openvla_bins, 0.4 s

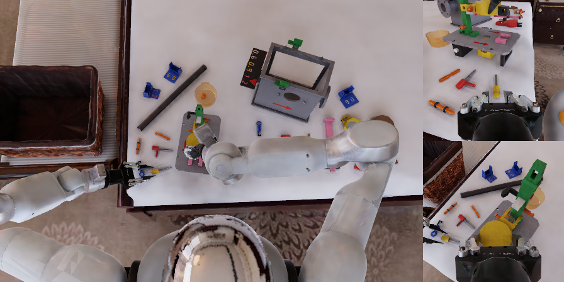R -52 4 1208, -29 -15 95, 85 -50 18, 64. L -210 110 1304, 77 -6 64, 31 91 -29, 29. Camera 1278, 1 -31 -95

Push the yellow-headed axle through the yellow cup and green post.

129 122 131 128 128 128 58 132 127 131 128 128 128 0
